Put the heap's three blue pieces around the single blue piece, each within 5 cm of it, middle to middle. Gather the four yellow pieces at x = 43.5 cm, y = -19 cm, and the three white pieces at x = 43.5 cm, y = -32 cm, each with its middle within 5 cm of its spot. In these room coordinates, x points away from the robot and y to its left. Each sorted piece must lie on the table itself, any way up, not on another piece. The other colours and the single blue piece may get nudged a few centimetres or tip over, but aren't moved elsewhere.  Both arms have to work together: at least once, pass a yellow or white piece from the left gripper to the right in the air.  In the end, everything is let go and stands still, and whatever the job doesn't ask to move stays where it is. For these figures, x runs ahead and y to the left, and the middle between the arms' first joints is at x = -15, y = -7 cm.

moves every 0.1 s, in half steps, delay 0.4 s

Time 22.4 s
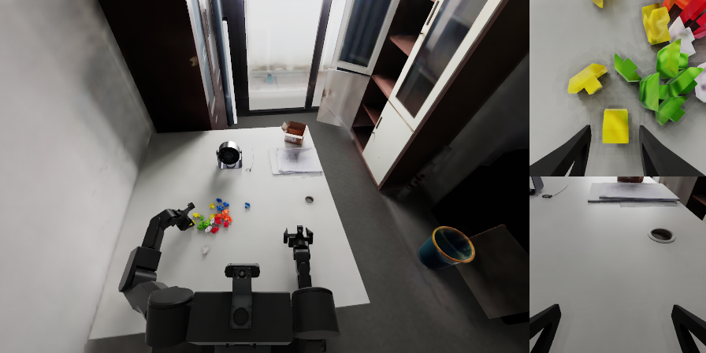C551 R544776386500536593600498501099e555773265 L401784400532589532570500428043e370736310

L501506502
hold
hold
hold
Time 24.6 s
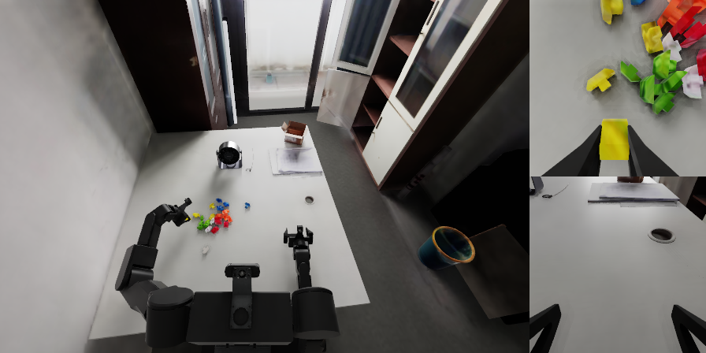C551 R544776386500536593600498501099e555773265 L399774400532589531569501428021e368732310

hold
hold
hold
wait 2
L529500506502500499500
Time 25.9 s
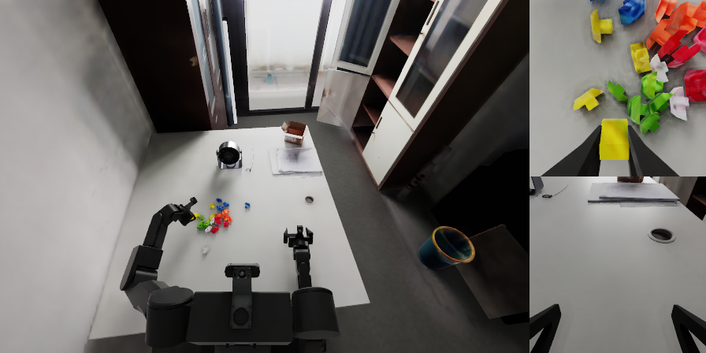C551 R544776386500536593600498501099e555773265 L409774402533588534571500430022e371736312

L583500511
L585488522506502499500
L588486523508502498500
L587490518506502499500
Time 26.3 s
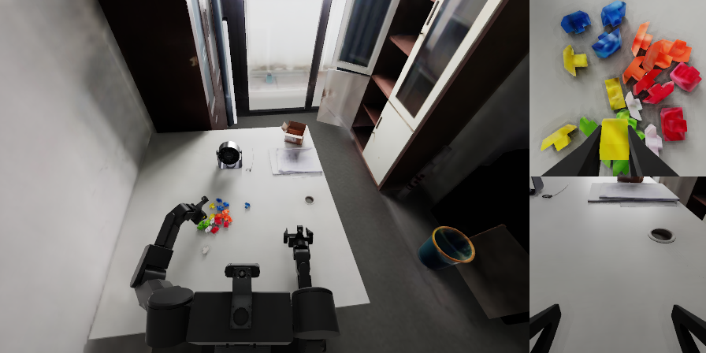C551 R544776386500536593600498501099e555773265 L423775403535587534572499430022e378741315

L585492518
L585490518506504499500e541504534
L584488520506502499500e541502534
L578492519504502500500
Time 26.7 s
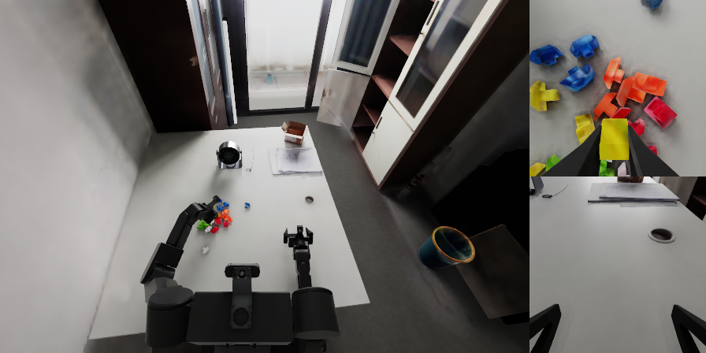C551 R544776386500536593600498501099e555773265 L437776406536586536572499431022e385744319

L586492519505502497500
L584494520
L578500519503500501500
L575500521504500500500
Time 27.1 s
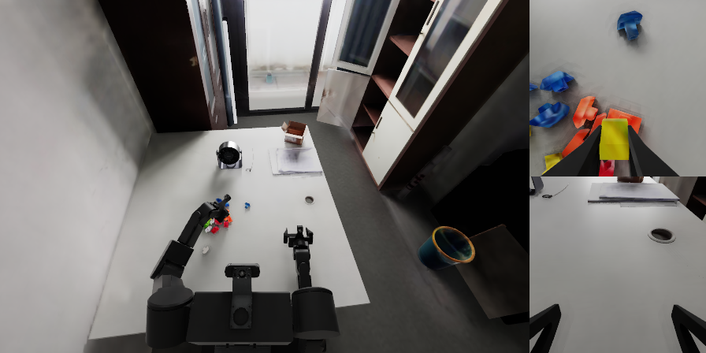C551 R544776386500536593600498501099e555773265 L452776408537585538572500431022e393747324

L577500517
L577500517503500501500
L579498521
L579498521502500499500
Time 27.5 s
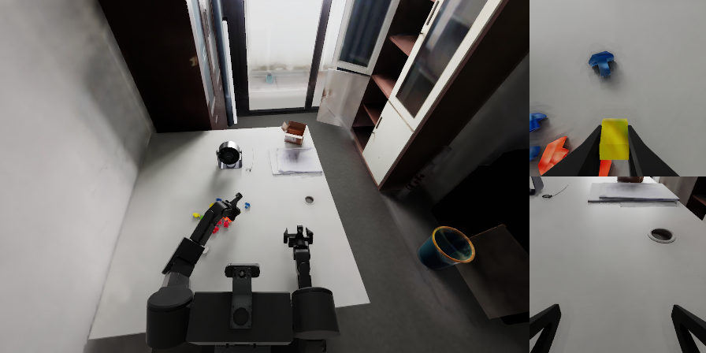C551 R544776386500536593600498501099e555773265 L468775411539583541572500431022e403749329

L577500520
L574500519503500501500
L576502518
L576502518503500501500
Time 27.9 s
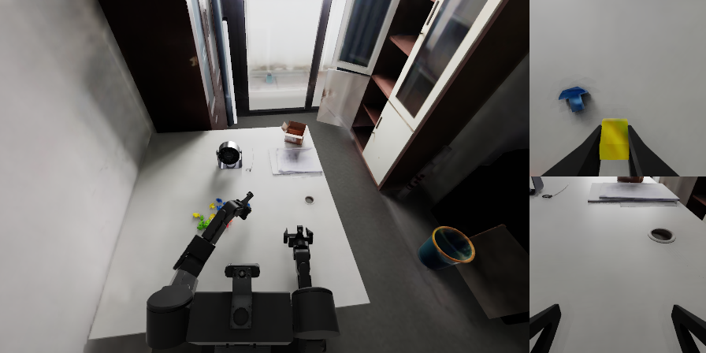C551 R544776386500536593600498501099e555773265 L482775413540581542573500431022e413749333

L577500520
L576504518504500502500
L577506520
L572512516501500502500
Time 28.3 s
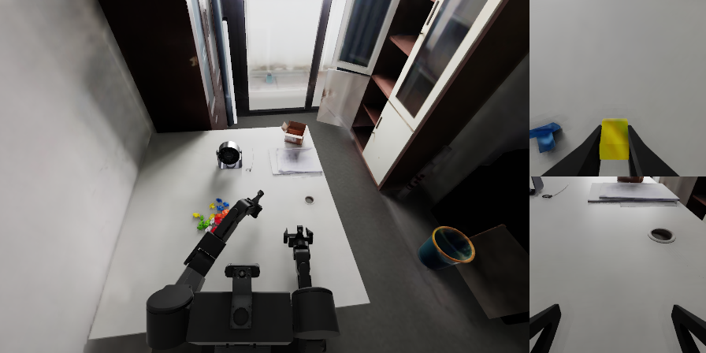C551 R544776386500536593600498501099e555773265 L497775416542580544573499432022e425748337

L544510511
L525522511e519476521
L516530516503500505500e515474521
L515536514501500506500
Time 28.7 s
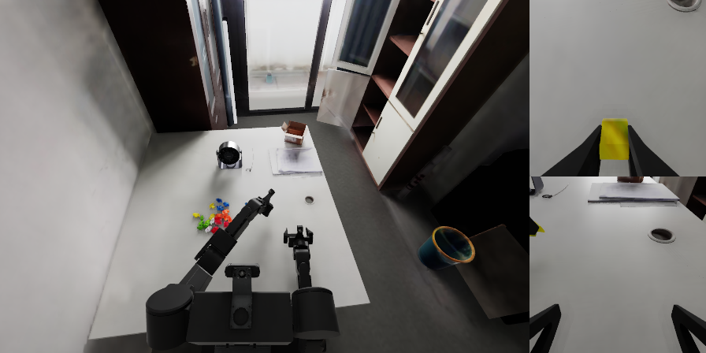C551 R544776386500536593600498501099e555773265 L512775419543578546574499432022e435745341

L513530513
L520522507
L514514508
L506512510
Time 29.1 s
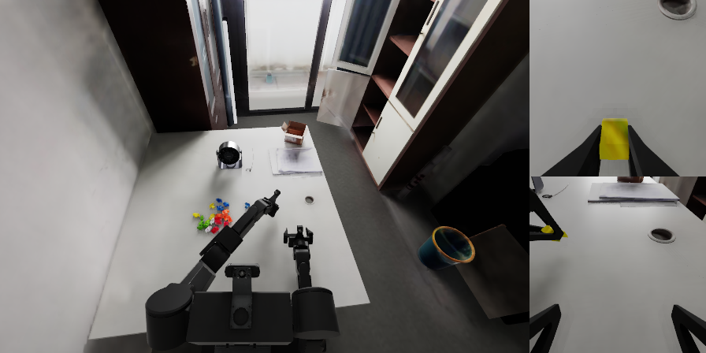C551 R544776386500536593600498501099e555773265 L518779421543577546574499432022e441742344

L501514509e502480515
L504514507e503478517
L499510510503502505500
L493510511
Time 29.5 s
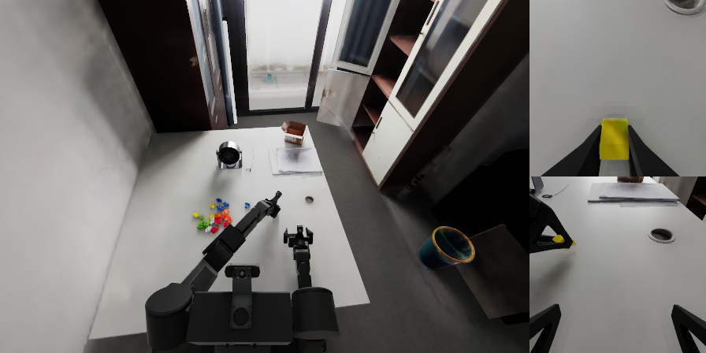C551 R544776386500536593600498501099e555773265 L520784422543577546575498433022e444741345

L495508507
L497502506
L499500505
L499500505
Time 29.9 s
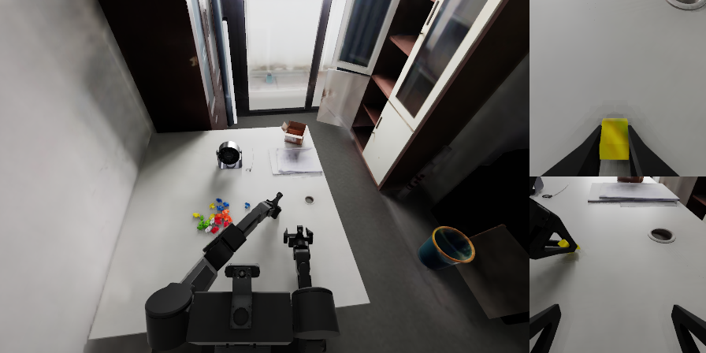C551 R544776386500536593600498501099e555773265 L521786422543577546574499433022e445739346

L499500505
L499500505
hold
hold
hold
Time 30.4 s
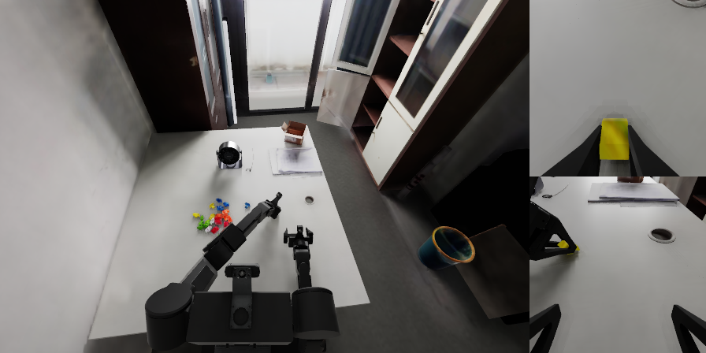C551 R544776386500536593600498501099e555773265 L521787422543577547574499433022e445739346

hold
hold
L502500499500500500514
L500500500500500500514
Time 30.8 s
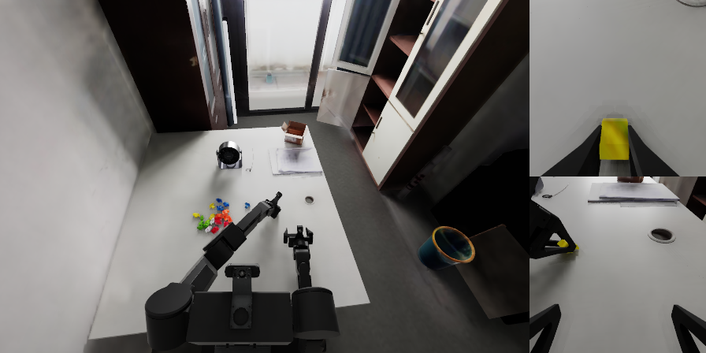C551 R544776386500536593600498501099e555773265 L520787423542578547574500433022e445738347

L500498500500500500510
hold
hold
hold
hold
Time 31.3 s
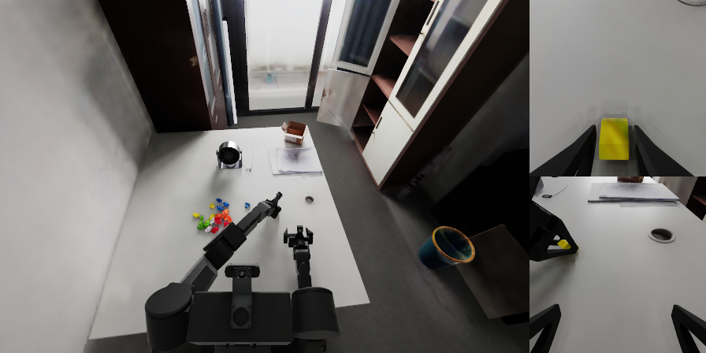C551 R544776386500536593600498501099e555773265 L521787423542578547574500433034e445738347

L501484502
L499470503
L487434489
L472406477
L445424486506500494521
L423476494501498497521
L414504500497496502512e428508491
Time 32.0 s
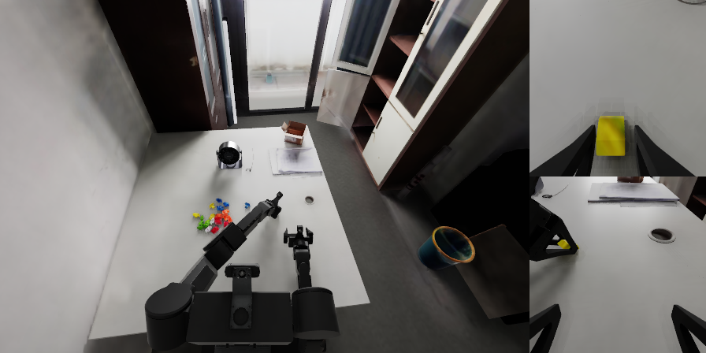C551 R544776386500536593600498501099e555773265 L521785421541580545574500433034e444738346

L412506501497494502500e428504491
L415496501500498504500
L423496499499498503500
L420498498498496504500
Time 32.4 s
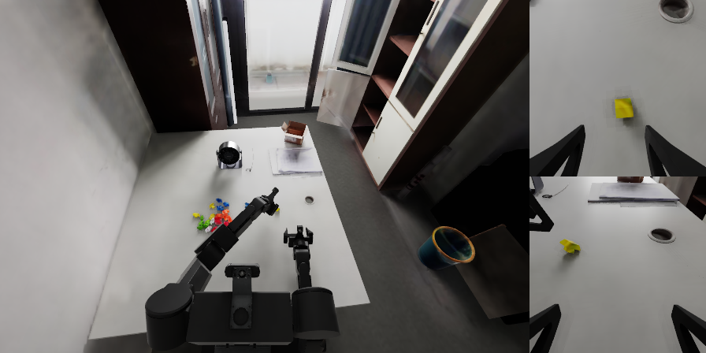C551 R544776386500536593600498501099e555773265 L512772419542578546574500433054e434740345

L415500497497496502500
L416498498497496502500
L412498501498496504500
L416498498498496504500
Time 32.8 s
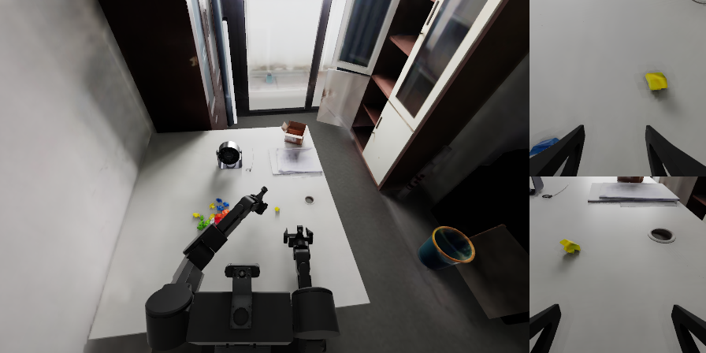C551 R544776386500536593600498501099e555773265 L498772420539580545575501434055e422740344

L417498497497496502500e451506476
L416500498497496502500e450506474
L413500498497494502500
L413498498498494504500
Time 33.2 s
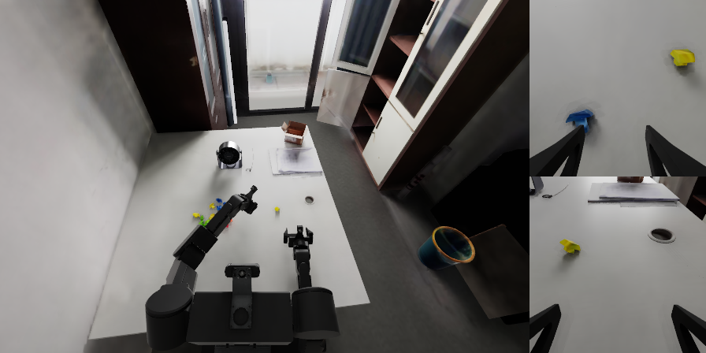C551 R544776386500536593600498501099e555773265 L484771420537582544576501435055e412740342

L411496499498494504500
L415498497497496502500
L416498498498496504500
L411500499496494505500
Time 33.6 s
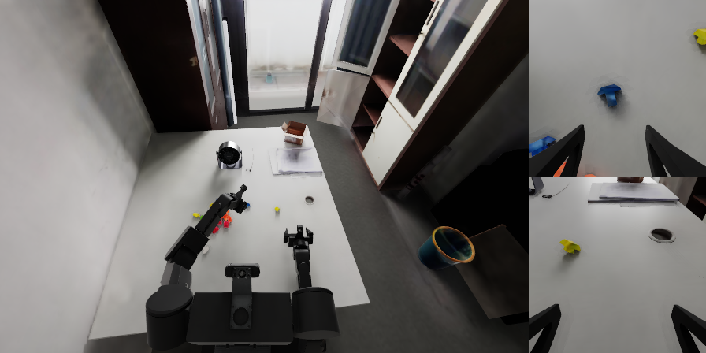C551 R544776386500536593600498501099e555773265 L470770420535584542577500436055e404739339

L413498498498494504500
L412496501498494504500
L408496498496494505500
L407498499496494505500
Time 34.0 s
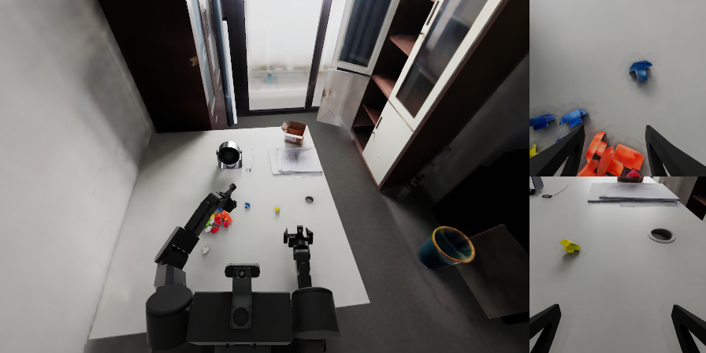C551 R544776386500536593600498501099e555773265 L455768420533585541578500437055e395737336

L408498501496494505500
L405500505496492505500
L412498508498492504500
L420496510498492504500
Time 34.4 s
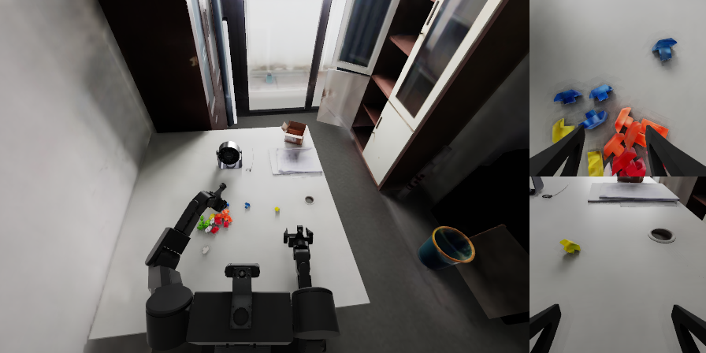C551 R544776386500536593600498501099e555773265 L442767419531587539578500438055e388734333

L432496507498494504500
L452506509
L468514512e490486503
L477520511
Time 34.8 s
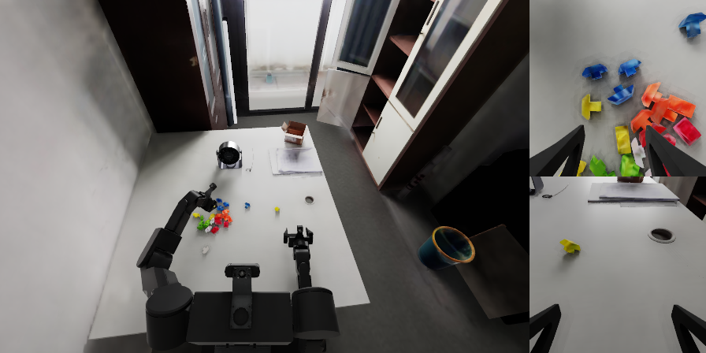C551 R544776386500536593600498501099e555773265 L429768419528588537579500439055e382731330

L479520508
L479516508
L482516506
L483516507
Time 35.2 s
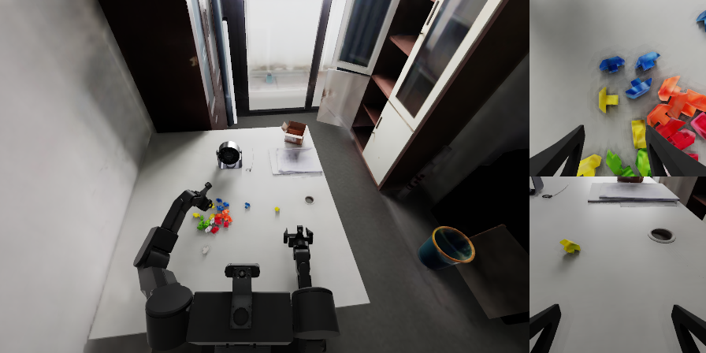C551 R544776386500536593600498501099e555773265 L424769421528588537580500440055e380729330

L485516506
L489512504
L495506503
L497502502
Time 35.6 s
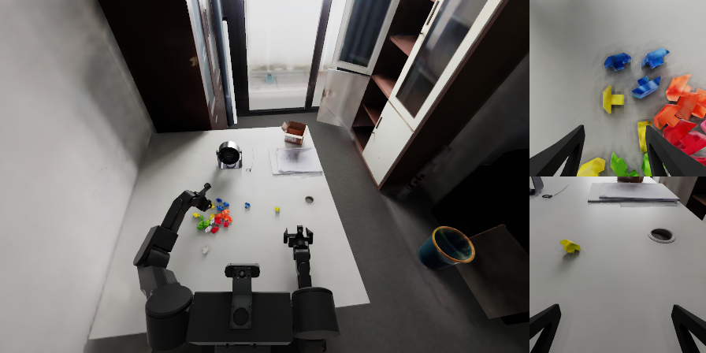C551 R544776386500536593600498501099e555773265 L422772422528588537581500441055e380728331

L497502502
L495502503
L495502503
hold
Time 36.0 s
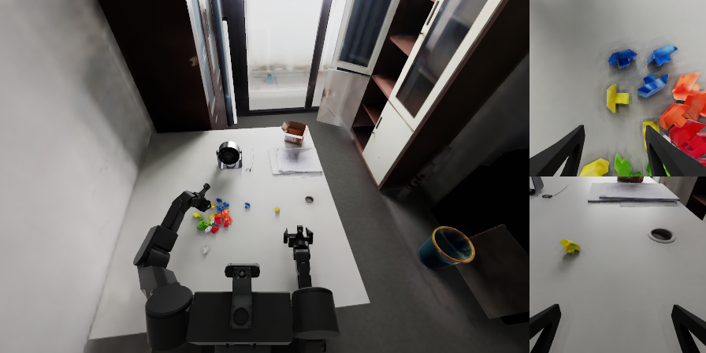C551 R544776386500536593600498501099e555773265 L421774422527589537581500441055e380728331

hold
hold
hold
hold
hold
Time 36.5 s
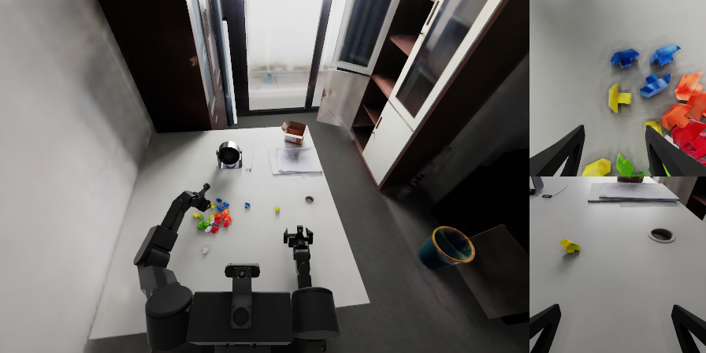C551 R544776386500536593600498501099e555773265 L420774422526589537581500441055e380728331

L510518508500502500489
L516534516500504500489
L515530510497502499494
L509530507
L501528509
L501524506
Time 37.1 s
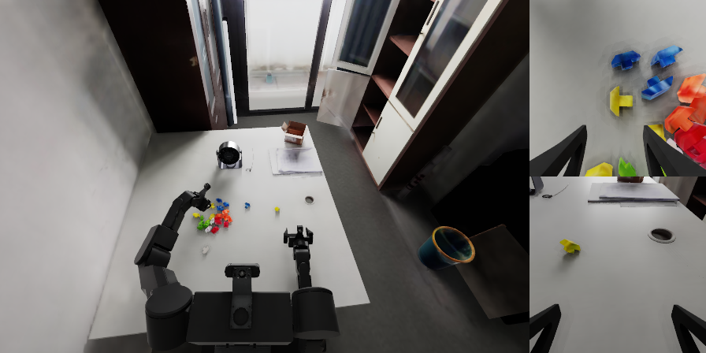C551 R544776386500536593600498501099e555773265 L421775424527589538580502440047e381728332

L506520503
L504516507
L501516506
L503516505
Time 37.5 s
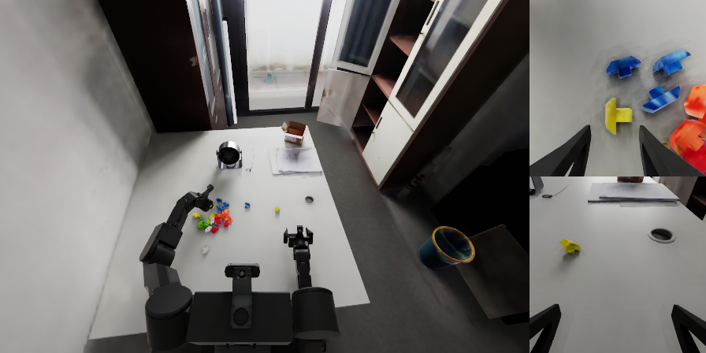C551 R544776386500536593600498501099e555773265 L423781426527589537580501440043e385728335

L500514504
L501514506
L500508504
L499508503
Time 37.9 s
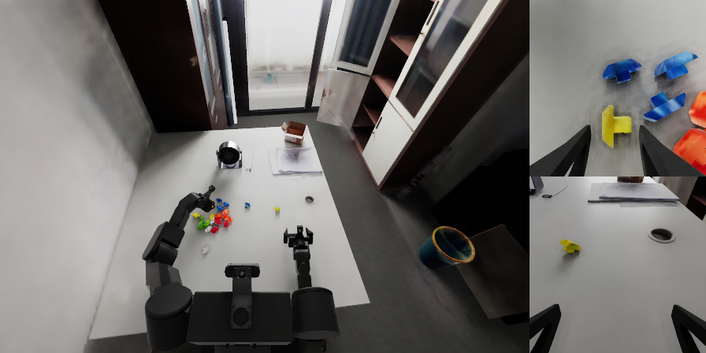C551 R544776386500536593600498501099e555773265 L425784427527589537580501440043e387729337

L501508502
L501506502
hold
hold
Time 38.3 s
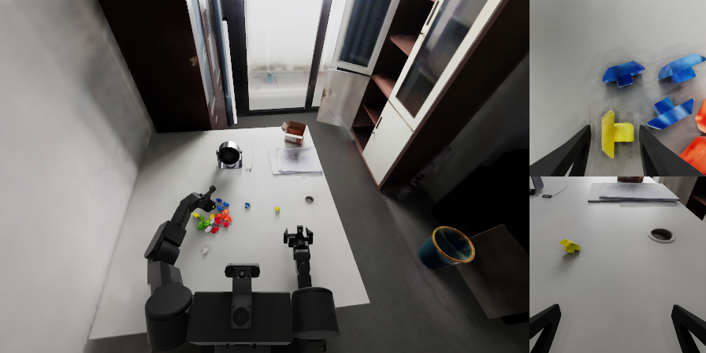C551 R544776386500536593600498501099e555773265 L425786428527589537580501440043e389729338

hold
hold
hold
L497500499500500500478
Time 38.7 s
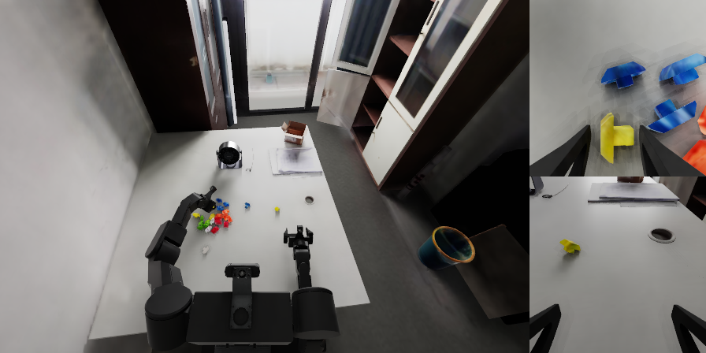C551 R544776386500536593600498501099e555773265 L425787428527589537580501440043e389729338

L497500499500500500478
L497500499500498500488
L497502499500498500494
L500500500500500500494
L499500498500500500494
L499486505500500500504
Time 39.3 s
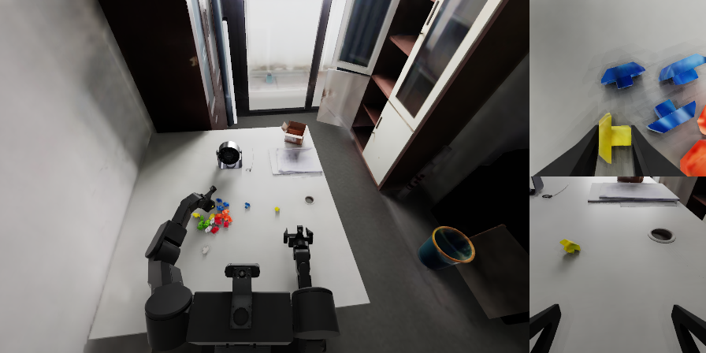C551 R544776386500536593600498501099e555773265 L425787428527589537580500440028e389728338

L497468511
L491434501
L483406487
L487428489507500496500
L488472495
L500506493
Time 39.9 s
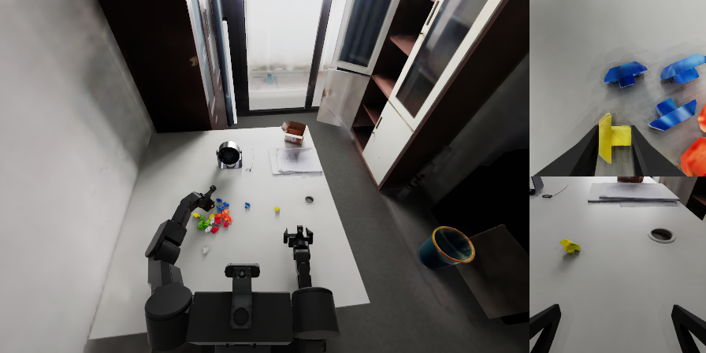C551 R544776386500536593600498501099e555773265 L425785428526590535580500440028e389728338

L502510492
L503508494
L503508494
L503506494
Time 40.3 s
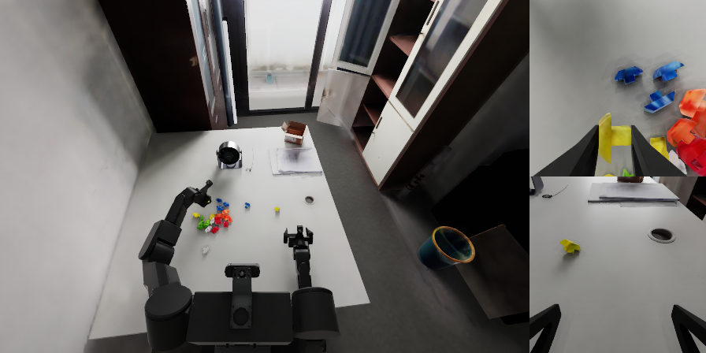C551 R544776386500536593600498501099e555773265 L422773428526589538580502440028e384726336

hold
hold
L503496501
hold
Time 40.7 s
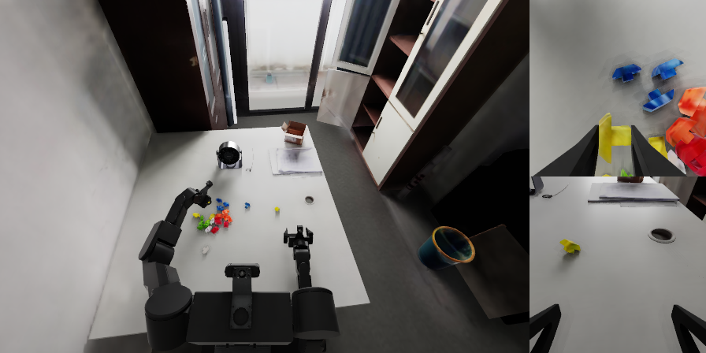C551 R544776386500536593600498501099e555773265 L422774427526589537580501440028e384726336

hold
hold
L526498496502500499506
L555498491
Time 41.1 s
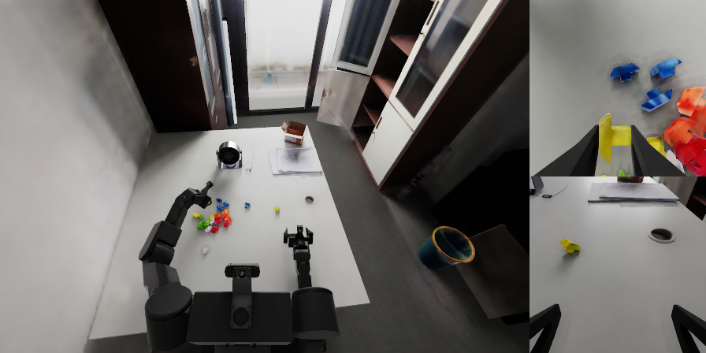C551 R544776386500536593600498501099e555773265 L423775427527589537580501440028e384727336

L581502485503504498500
L596502485505506497500
L585500487506506499500
L578498487504504500500
L575500486504502500500
L581502485503504498500
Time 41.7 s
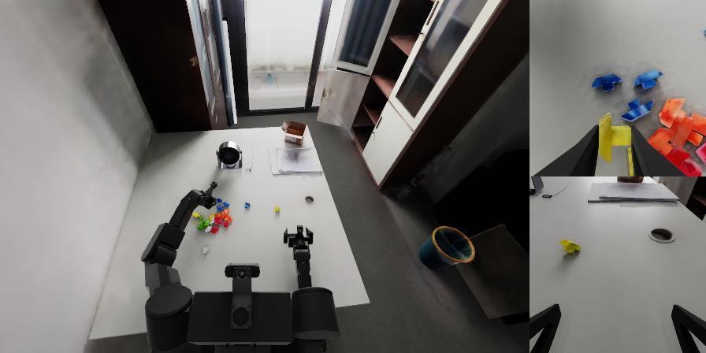C551 R544776386500536593600498501099e555773265 L432774425528588538581500442028e386730335

L585504483503504498500
L583504484504504500500
L580504483504504500500
L583504484504504500500
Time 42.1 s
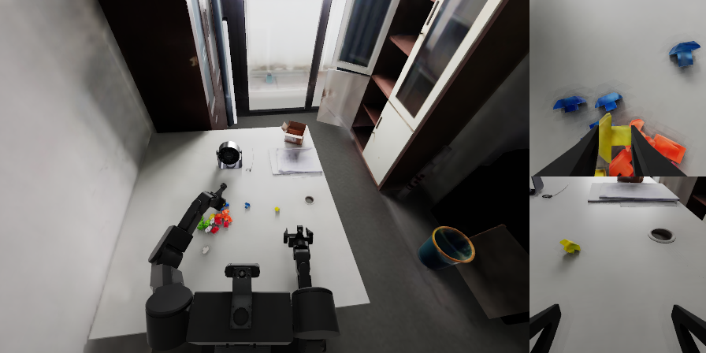C551 R544776386500536593600498501099e555773265 L445774423529586541581500442028e392735335

L583504484503504498500
L580502483e552528502
L580502483504502500500e554528501
L583502484504500495500
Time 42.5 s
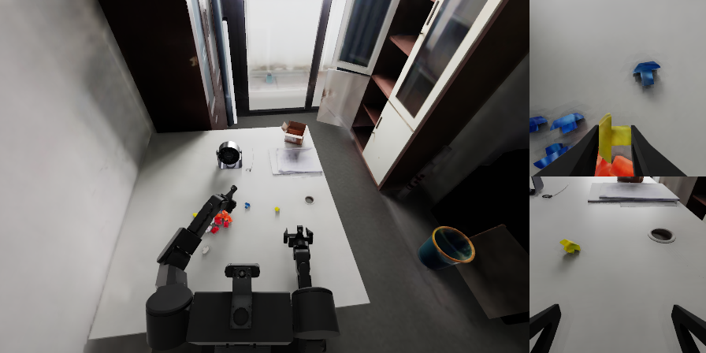C551 R544776386500536593600498501099e555773265 L460774421531585543581500442028e399739336

L577500485
L577500485504502500500
L581502485506502499500
L582504482503504498500
